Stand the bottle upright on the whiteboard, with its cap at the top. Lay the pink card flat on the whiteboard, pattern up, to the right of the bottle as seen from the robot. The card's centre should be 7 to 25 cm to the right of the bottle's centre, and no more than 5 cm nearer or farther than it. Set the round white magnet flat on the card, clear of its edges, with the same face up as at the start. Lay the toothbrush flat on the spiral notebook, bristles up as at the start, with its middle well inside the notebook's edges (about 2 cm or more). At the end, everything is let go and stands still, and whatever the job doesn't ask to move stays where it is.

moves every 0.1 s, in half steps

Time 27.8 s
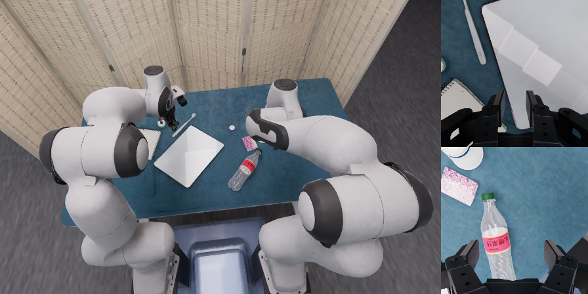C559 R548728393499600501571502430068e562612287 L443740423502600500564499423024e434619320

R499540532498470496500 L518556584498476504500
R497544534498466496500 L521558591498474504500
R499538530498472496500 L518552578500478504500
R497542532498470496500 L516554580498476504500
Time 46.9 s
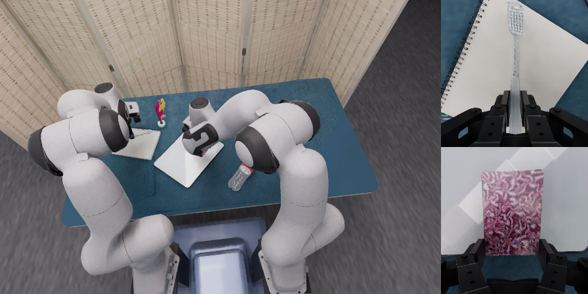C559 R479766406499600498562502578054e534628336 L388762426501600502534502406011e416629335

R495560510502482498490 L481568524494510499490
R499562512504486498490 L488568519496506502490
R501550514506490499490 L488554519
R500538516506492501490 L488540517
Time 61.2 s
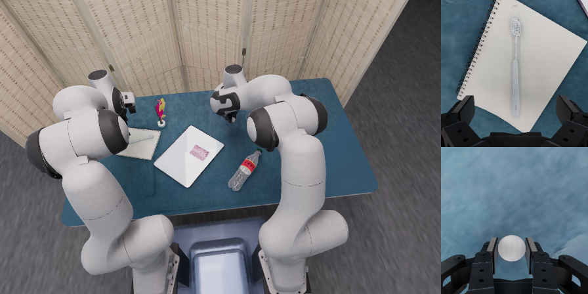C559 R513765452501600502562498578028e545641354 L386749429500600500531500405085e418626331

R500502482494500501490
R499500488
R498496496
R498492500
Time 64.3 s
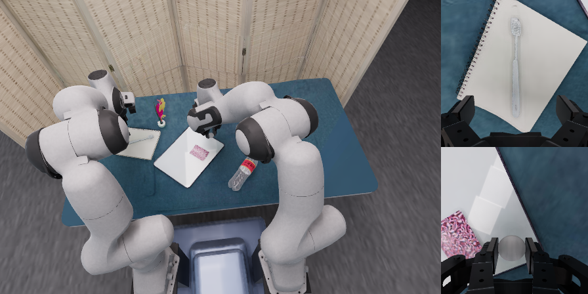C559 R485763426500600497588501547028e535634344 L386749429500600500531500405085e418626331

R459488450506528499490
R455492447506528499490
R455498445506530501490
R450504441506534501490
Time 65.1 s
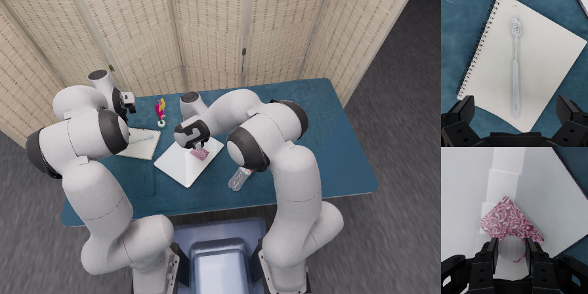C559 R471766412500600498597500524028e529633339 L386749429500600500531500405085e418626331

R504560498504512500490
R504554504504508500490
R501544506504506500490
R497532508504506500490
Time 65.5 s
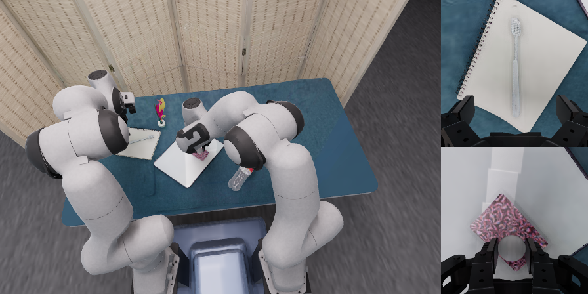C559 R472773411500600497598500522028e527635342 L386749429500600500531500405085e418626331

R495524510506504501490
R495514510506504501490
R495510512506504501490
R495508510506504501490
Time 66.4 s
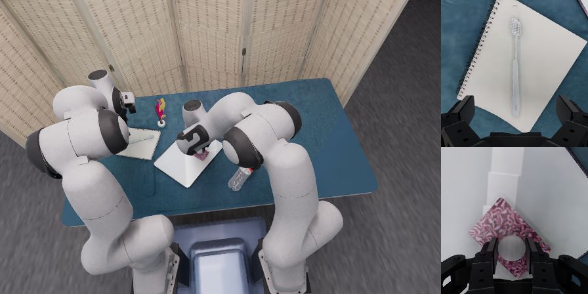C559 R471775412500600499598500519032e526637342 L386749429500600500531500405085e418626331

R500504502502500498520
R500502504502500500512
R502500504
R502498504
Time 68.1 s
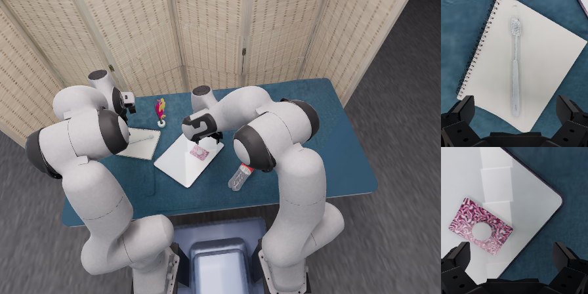C559 R482761414501600494600499501085e533629337 L386749429500600500531500405085e418626331

R599468440481532504500
R592472441481532504500
R592470441483534506500
R592468443483534506500
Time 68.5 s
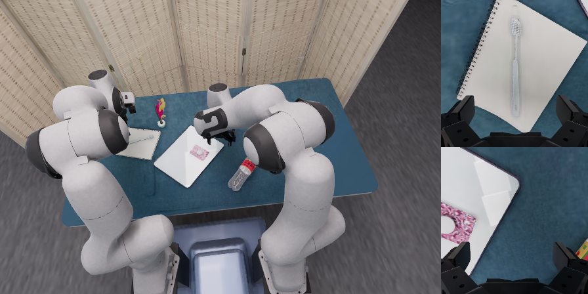C559 R497759409500599487599498486085e539625333 L386749429500600500531500405085e418626331

R590468443483534508500
R590466443483534508500
R590466443483534508500
R586466444485532511500
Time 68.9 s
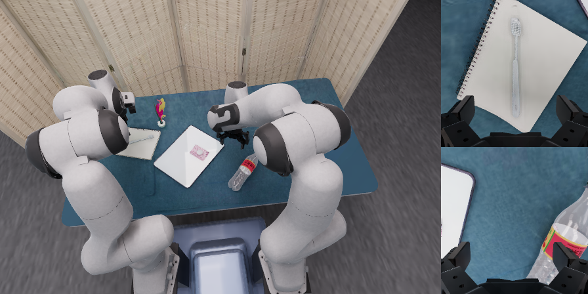C559 R513756405496598480595498468085e546621329 L386749429500600500531500405085e418626331

R584470444485532511500
R576472443487530513500
R566476446487526513500
R553478451489522513500
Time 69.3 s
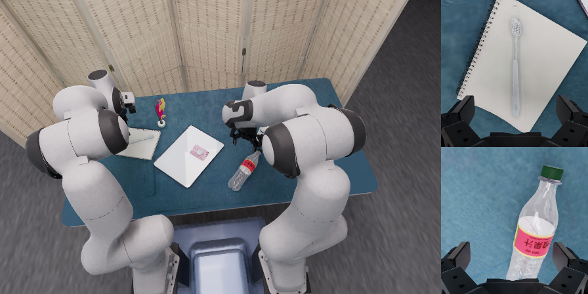C559 R526754401491597476589497454085e550619325 L386749429500600500531500405085e418626331

R528482459493514511500
R514492459493512511500
R504500460495512512500
R502506460493512513500
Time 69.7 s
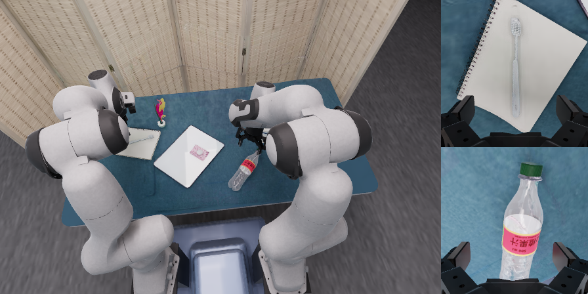C559 R531754399488596474586497449085e552618324 L386749429500600500531500405085e418626331

R504506462495512512500
R505506468495510512500
R505506472497510512500
R503506474497510512500
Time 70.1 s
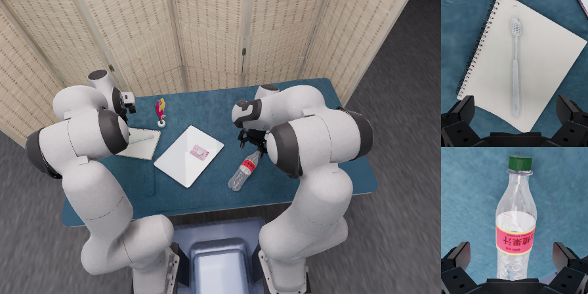C559 R532756396485595472583496444085e552618324 L386749429500600500531500405085e418626331

R502508476497510512500
R500506478499506510500
R496504481501504510500
R493502485501502510500
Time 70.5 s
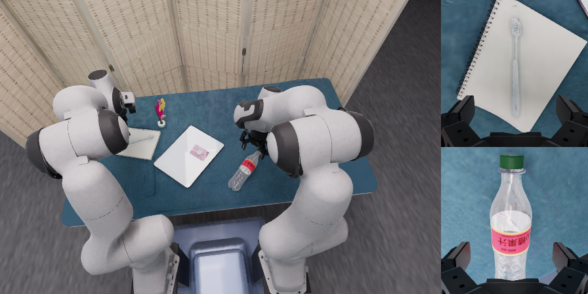C559 R534757395484594471581496442085e553618324 L386749429500600500531500405085e418626331

R491500487501502510500
R491498487501500508500
R491498487501500508500
R493498489501500508500
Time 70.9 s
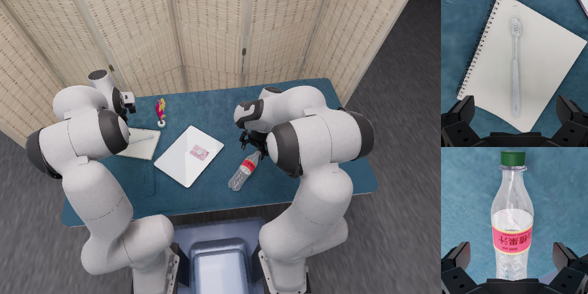C559 R533757394482594471581498441085e553618324 L386749429500600500531500405085e418626331

R497496492
R499494494
R500492496
R498492498
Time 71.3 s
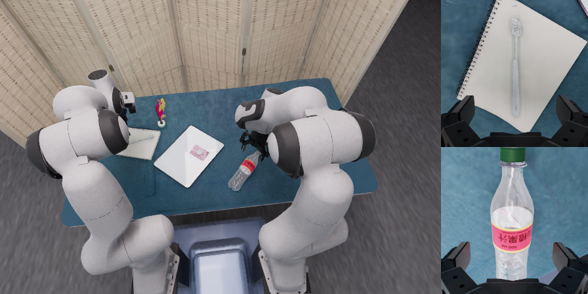C559 R533757393480594472581500441085e553618323 L386749429500600500531500405085e418626331

R498496500
hold
hold
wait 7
R495530493
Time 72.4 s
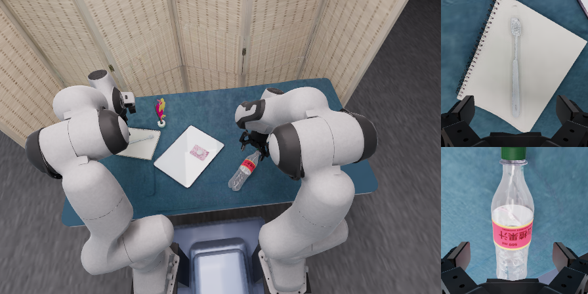C559 R532756393479594472581500441085e553617323 L386749429500600500531500405085e418626331

R491560485
R491562485
R490578481
R490582483
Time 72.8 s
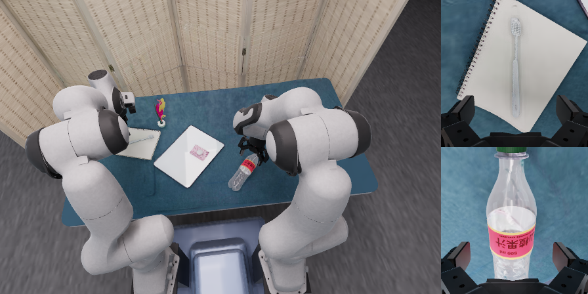C559 R531763391479594472581500441085e552619326 L386749429500600500531500405085e418626331

R489574487
R489566487
R493550493
R494536497
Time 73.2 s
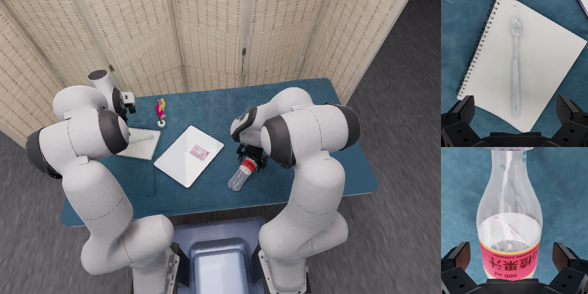C559 R530773388479594472581500441085e550622332 L386749429500600500531500405085e418626331

R494524499
R494518501
R496512502
R498510502
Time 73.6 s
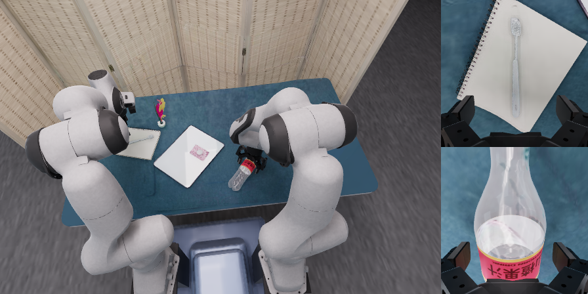C559 R529775387479594471581500441085e550623334 L386749429500600500531500405085e418626331

R500508502
R500508504
R500506504
R500506504
R500506502
R498506502
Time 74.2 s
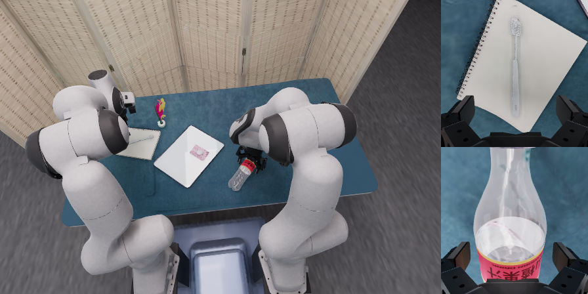C559 R529776387479594472581500441085e549623334 L386749429500600500531500405085e418626331

R498504502500500500460
R498502502500500500460
R498500504500500500460
R498498504500500500461
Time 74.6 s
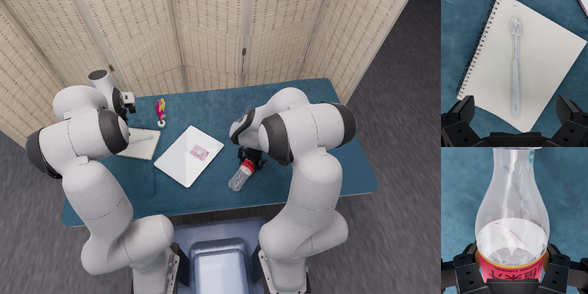C559 R529777387479594472581500441057e549624335 L386749429500600500531500405085e418626331

R498498504500500500472
R498498504500500500473
R498498502500500500473
hold
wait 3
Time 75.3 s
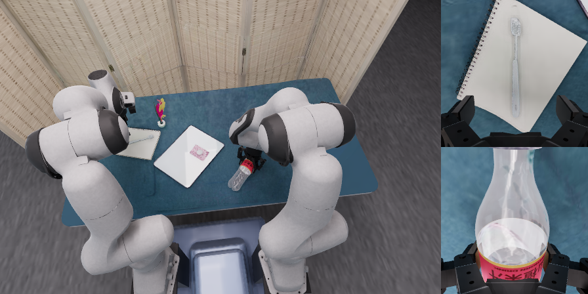C559 R529776388480594472581500442057e549624335 L386749429500600500531500405085e418626331

R502482500
R502464500
R502430500
R502396496
R505366492
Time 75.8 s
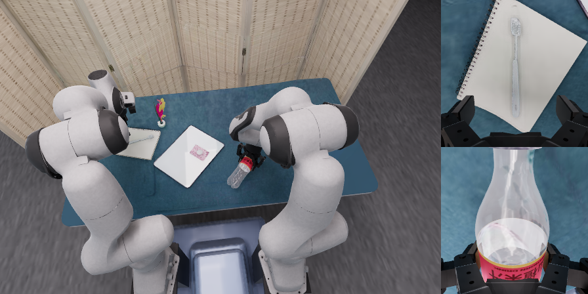C559 R527771389477593472581502441057e550621331 L386749429500600500531500405085e418626331

R509346489
R514346485501500494490
R518356482501500492490
R522400480499500490490
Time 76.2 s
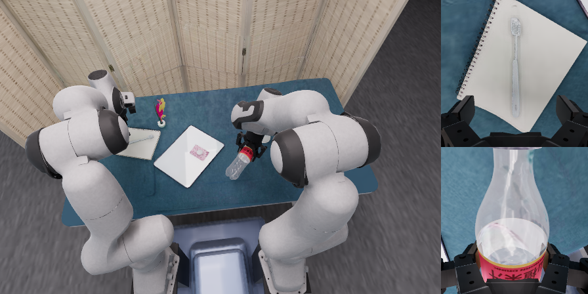C559 R526752390476593473581504441057e553616318 L386749429500600500531500405085e418626331

R524442478499500490490
R524478480497500490490
R526498479495500489490
R526504479495500489490
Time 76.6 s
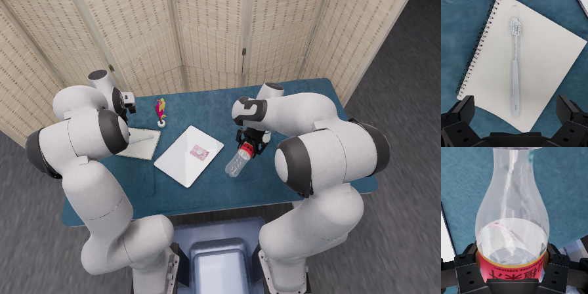C559 R526745390476593474581504441057e555614312 L386749429500600500531500405085e418626331

R526502481495500489490
R522500484497500492490
R515496489499500494490
R507494495
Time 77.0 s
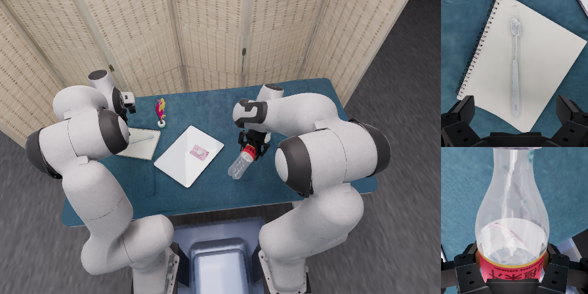C559 R529746388480594471581500441057e555614312 L386749429500600500531500405085e418626331

R502492496
R500492498
R500494498
R500496498
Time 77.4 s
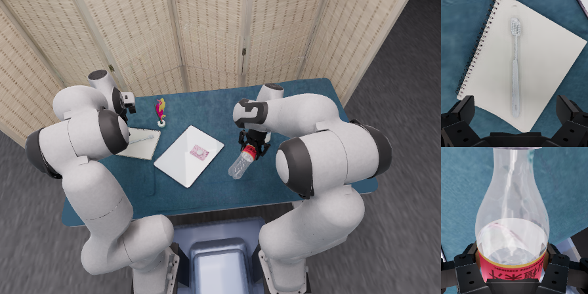C559 R529745388480594472581500441057e555614311 L386749429500600500531500405085e418626331

hold
hold
hold
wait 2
R473500507511490493490
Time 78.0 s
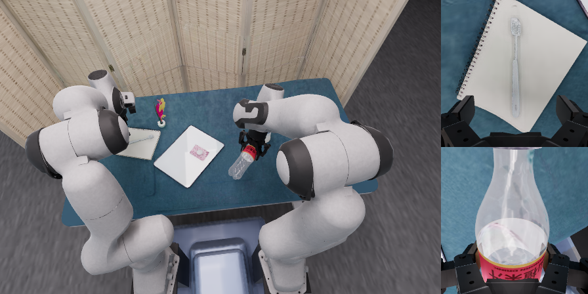C559 R529745387480594472581500442057e555613310 L386749429500600500531500405085e418626331

R446498513522482486490
R420496518532476481490
R402494516538472480490
R398492514542470480490
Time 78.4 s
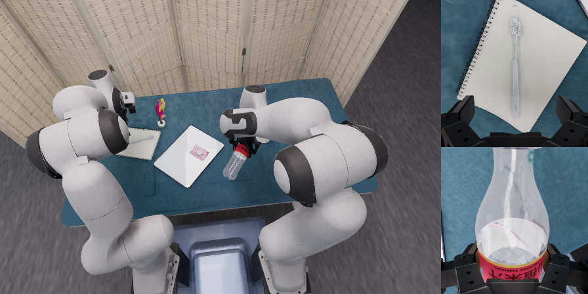C559 R519744390493598484588498452057e553613308 L386749429500600500531500405085e418626331

R404492514542470482490
R410492517544470484490
R412492517543470488490
R412494519543470490490
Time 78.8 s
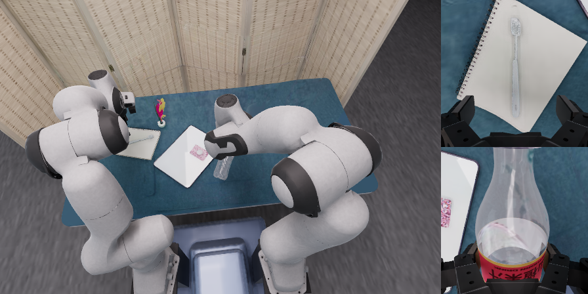C559 R505743393504600506594498466057e550613305 L386749429500600500531500405085e418626331

R410494517541470492490
R408496517541472492490
R404498518541472494490
R400500518540470498490
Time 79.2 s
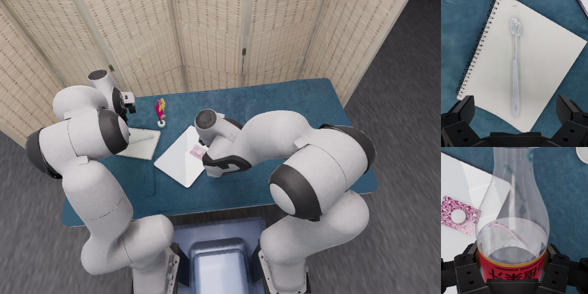C559 R494740395508595531598498481057e548613305 L386749429500600500531500405085e418626331

R395506519538470500490
R391508521536470502490
R387510523536470502490
R383508526536470504490
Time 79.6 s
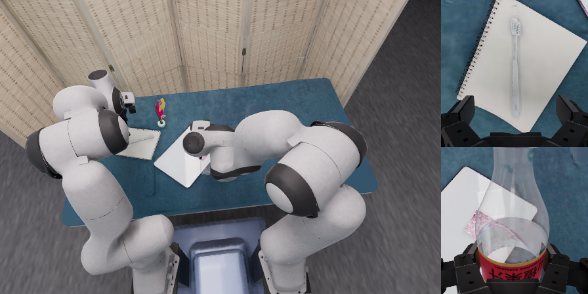C559 R483739397505586551600498494057e546614306 L386749429500600500531500405085e418626331

R379510526536468506490
R381510526535470508490
R383510526536470506490
R383510526535472508490
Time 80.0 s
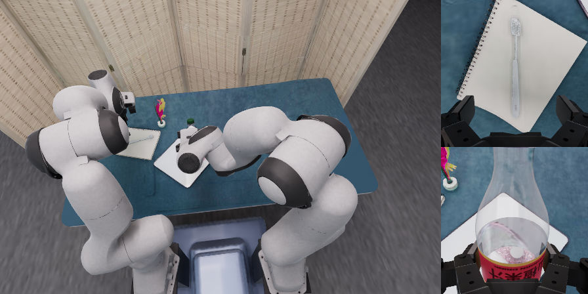C559 R467737400492571570599499512057e542616312 L386749429500600500531500405085e418626331

R381510524535472508490
R381512522535472510490
R383514522537470512490
R383520520535470514490
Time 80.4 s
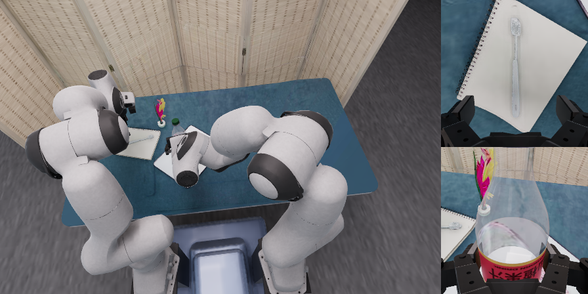C559 R453734403477552582596499528057e536618317 L386749429500600500531500405085e418626331

R390526519533472513490
R414530513521480510490
R433546511515484508490
R447554509513488507490
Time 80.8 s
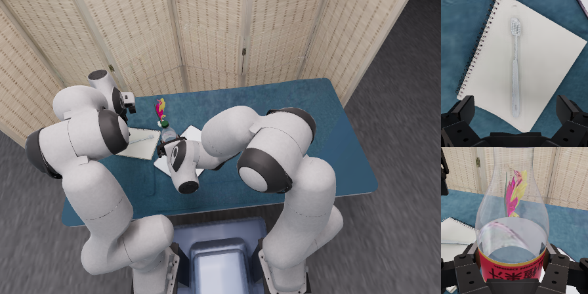C559 R442736405464538585592499539057e531622323 L386749429500600500531500405085e418626331

R457554508512490505490
R467558505504494504490
R474558501
R480552502
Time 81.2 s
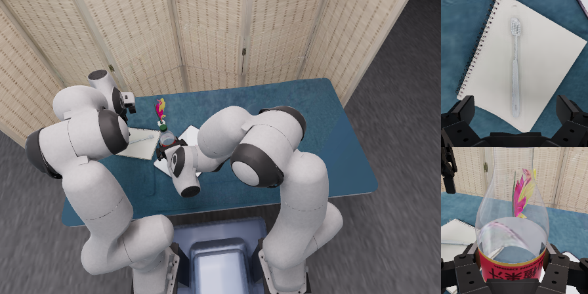C559 R439741406461534586591500542057e528626327 L386749429500600500531500405085e418626331

R482544502
R484540502
R484540502
R484542502
